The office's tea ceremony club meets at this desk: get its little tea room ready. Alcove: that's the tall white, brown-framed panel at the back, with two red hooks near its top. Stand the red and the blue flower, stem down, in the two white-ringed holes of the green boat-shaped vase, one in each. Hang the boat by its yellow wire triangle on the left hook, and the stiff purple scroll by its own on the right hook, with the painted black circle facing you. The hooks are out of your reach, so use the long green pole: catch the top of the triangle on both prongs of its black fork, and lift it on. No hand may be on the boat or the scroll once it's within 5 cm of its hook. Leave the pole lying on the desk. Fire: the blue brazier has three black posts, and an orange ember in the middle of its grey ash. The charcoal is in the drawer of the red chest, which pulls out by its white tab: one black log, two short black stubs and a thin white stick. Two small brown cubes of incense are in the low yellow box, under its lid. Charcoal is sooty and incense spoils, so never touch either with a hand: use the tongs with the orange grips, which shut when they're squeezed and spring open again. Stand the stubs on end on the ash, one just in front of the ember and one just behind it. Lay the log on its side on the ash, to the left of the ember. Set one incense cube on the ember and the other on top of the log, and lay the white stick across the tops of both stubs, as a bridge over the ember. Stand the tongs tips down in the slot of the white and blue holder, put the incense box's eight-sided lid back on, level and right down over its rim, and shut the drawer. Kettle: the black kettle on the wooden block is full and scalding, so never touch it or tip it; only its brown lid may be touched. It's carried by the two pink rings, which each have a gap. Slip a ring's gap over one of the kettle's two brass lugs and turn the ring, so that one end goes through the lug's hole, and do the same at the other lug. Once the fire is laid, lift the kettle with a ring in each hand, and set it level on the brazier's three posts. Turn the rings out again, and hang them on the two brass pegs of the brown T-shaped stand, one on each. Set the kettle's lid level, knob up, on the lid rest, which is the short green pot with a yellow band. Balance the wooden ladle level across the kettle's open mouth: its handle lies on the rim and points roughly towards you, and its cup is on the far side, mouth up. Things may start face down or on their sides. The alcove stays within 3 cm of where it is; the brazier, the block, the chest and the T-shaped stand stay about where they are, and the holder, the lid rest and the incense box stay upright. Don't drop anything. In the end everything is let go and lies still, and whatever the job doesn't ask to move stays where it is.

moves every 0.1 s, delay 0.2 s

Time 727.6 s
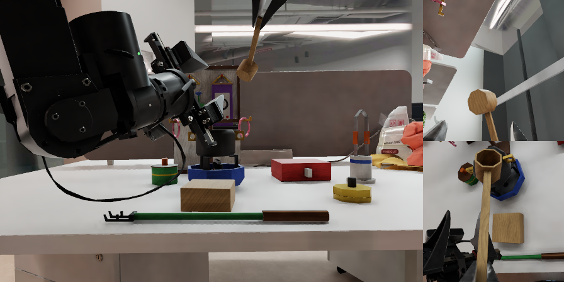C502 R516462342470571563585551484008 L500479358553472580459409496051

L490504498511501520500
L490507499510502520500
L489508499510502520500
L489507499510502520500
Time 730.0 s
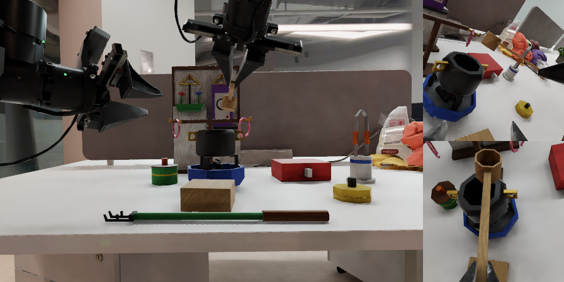C502 R509480364489566574597522495008 L475486358575509566562455436051

R491508522507499492494 L492506500506501513500
R491510521506499492494 L492505500506501512500
R493508517505499493494 L492506500505501511500
R493504514505499494494 L493505500504501511500
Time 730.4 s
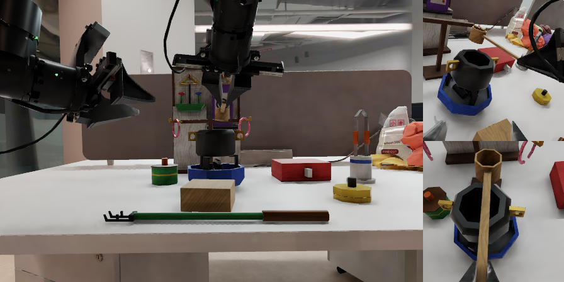C502 R506487372495563578599510498008 L472487358573515567568470432051

R494503512505499495494 L495504500504501509500
R495502510504499496494 L495504500503501507500
R496500508503500497494 L495504501502501506500
R497499506 L497503501502501504500
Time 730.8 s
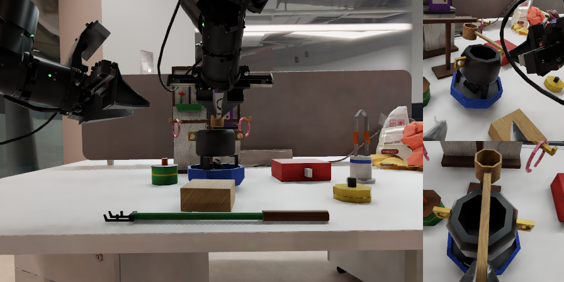C502 R504491377499559581600502500008 L470488358572520567570483430051

R498498503 L496503500503501506500
R499497501 L494503500504501509500
R499496501 L492504500505501511500
R499496501 L493504501504500509500
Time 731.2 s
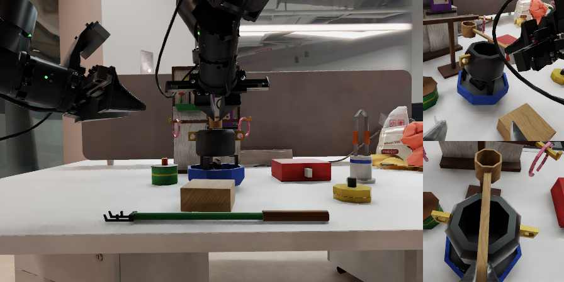C502 R503492378500558581600500500008 L468488358571522567570491429051

R499497500 L496504501502500505500
L498503501
L499502501
L499501501
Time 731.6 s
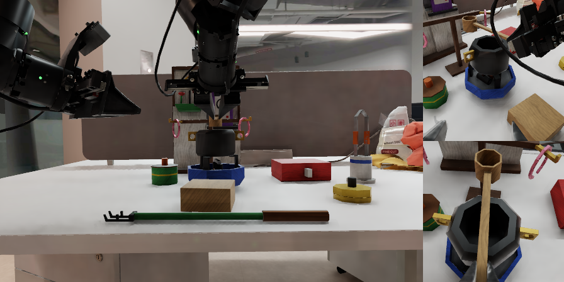C502 R503491379500558582600500500008 L467489358569525568570501428051

L499502502
L499502501
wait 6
R500503500
R500506500
R500509500
R500512499
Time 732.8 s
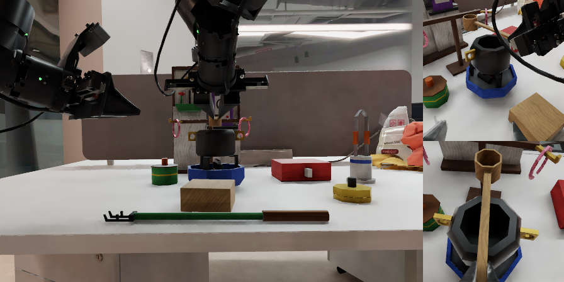C502 R503491379500557582600500500008 L466489358569526568570501428051

R500510500
R500509500
R500510500
R500511499
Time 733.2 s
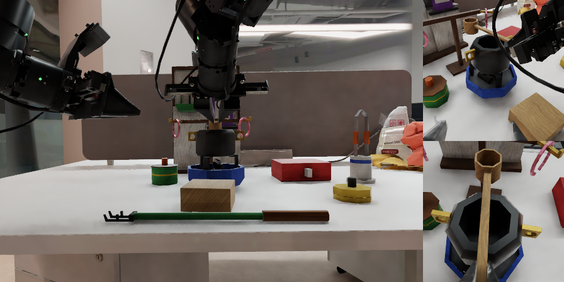C502 R503493379500557582600500500008 L466489358569526568570501428051

R500511499
R500509500
R500509500
R501508500
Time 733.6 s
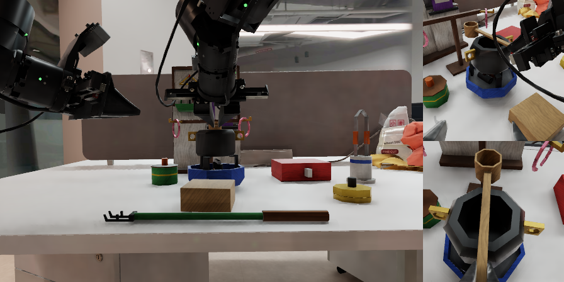C502 R502495379500557582600500500008 L466489358569526568570501428051

R501506500
R501504500
R500504500
R501505500
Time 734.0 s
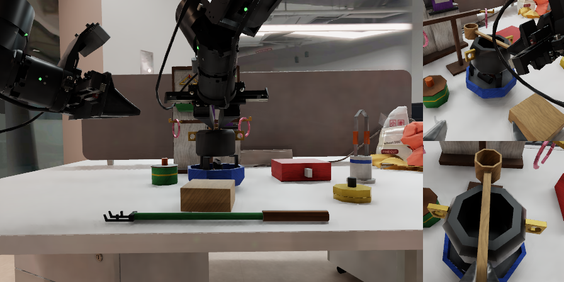C502 R502496379500557582600500500008 L466489358569526568570501428051

R501504500
R500503500
R501503500
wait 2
R500501500500499501516
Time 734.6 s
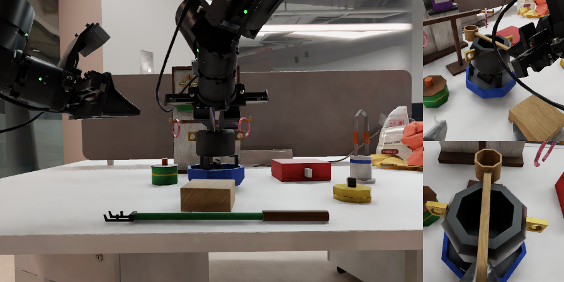C502 R502497379500557582600500500008 L466489358569526568570501428051

R500500500500499501516
R499500499499499500511
R499498500
hold
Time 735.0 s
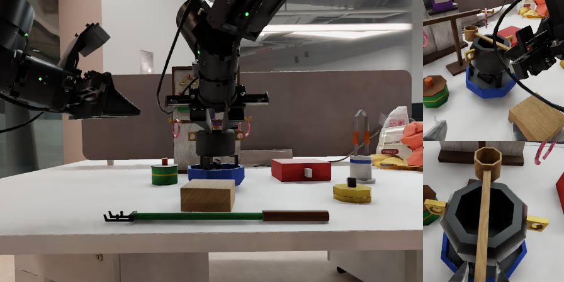C502 R503498379500557582600500500021 L466489358569526568570501428051

hold
hold
hold
hold
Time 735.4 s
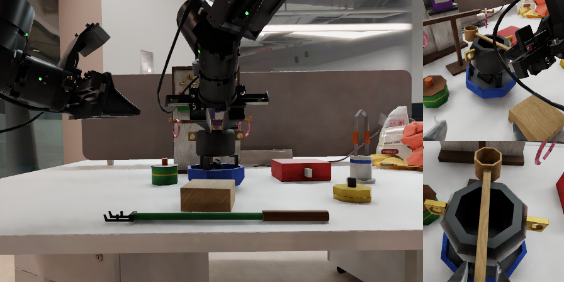C502 R503497379499558582600500501022 L466489358569526568570501428051

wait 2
R500496494
R500492488
R500490475
R501492466
R503495462500502500506
R505496462500502500506
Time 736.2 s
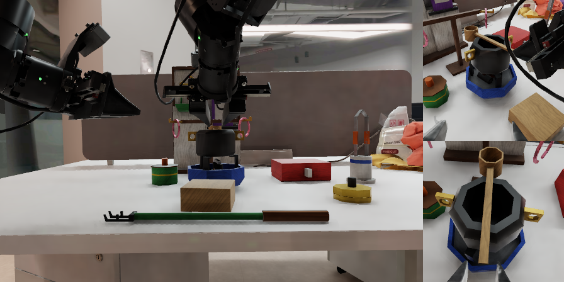C502 R502494372498558582600501502022 L466489358569526568570501428051

R506497470
R512499473500502500540
R520502472500502500540
R521502473501502499532
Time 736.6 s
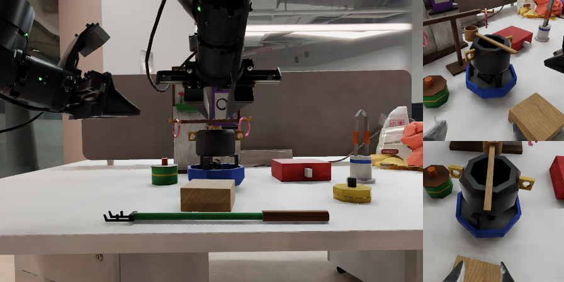C502 R503492359498558581600501502034 L466489358569526568570501428051

R513500483501502500514
R510500487501501500519
R512501487501501500515
R511501487501501500508
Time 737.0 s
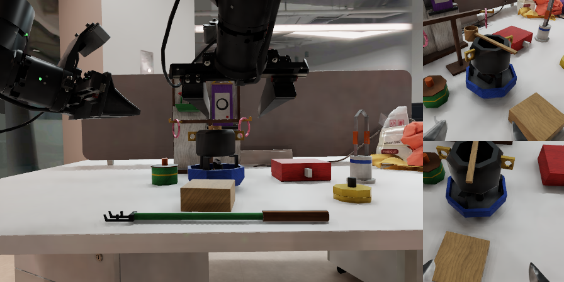C502 R509492350499558581600501501076 L466489358569526568570501428051

R509500489
R507500491
R506501493
R506502494
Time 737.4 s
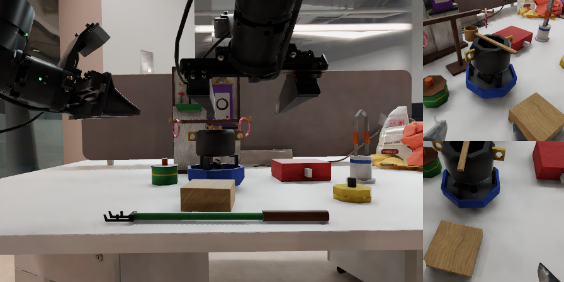C502 R512492345498558581600501502087 L466489358569526568570501428051

R506502493
R506501493
R506501494
R505502497
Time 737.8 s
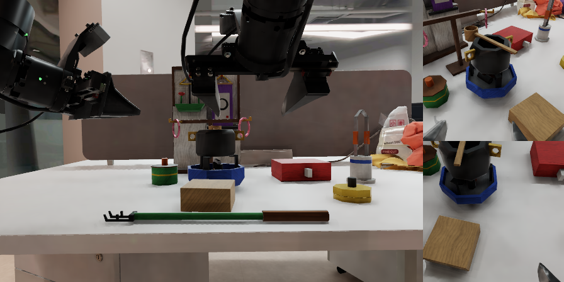C502 R514492343498558582600501502087 L466489358569526568570501428051

R503503498
R503503499
R503502499
R502502500
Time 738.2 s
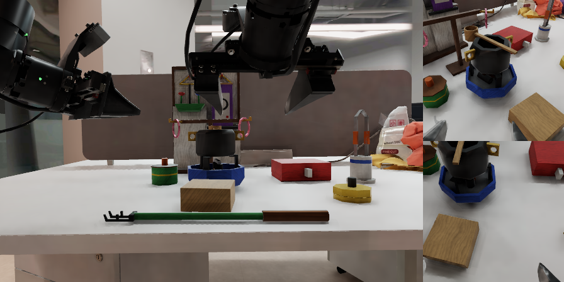C502 R515492342498558582600502502087 L466489358569526568570501428051

R502502500
R502502499
R501502499
hold
hold
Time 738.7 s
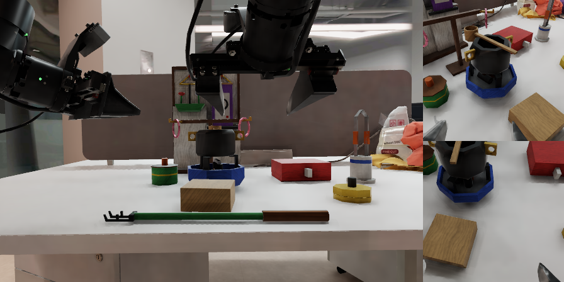C502 R515492341499557582600501501087 L466489358569526568570501428051

hold
hold
hold
hold
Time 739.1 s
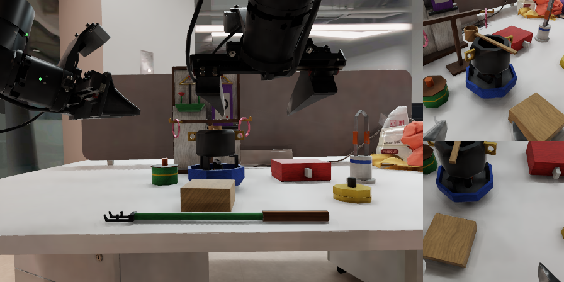C502 R515492341499557582600501501087 L466489358569526568570501428051

hold
hold
hold
hold
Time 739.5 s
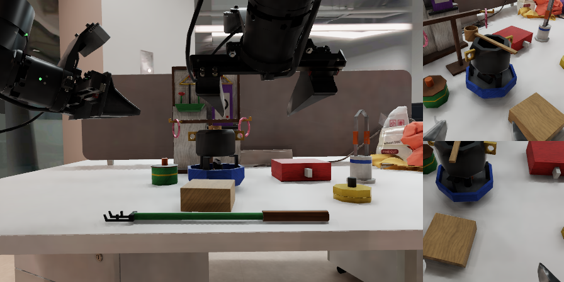C502 R515492341499557582600501501087 L466489358569526568570501428051

hold
hold
hold
hold
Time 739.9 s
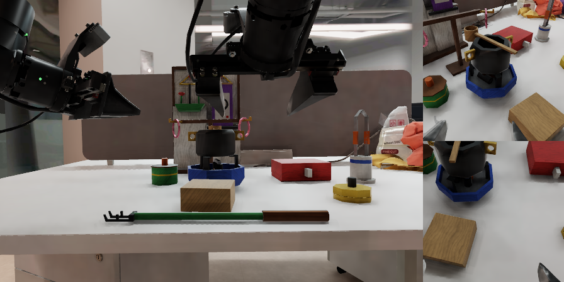C502 R515492341499557582600501501087 L466489358569526568570501428051

done
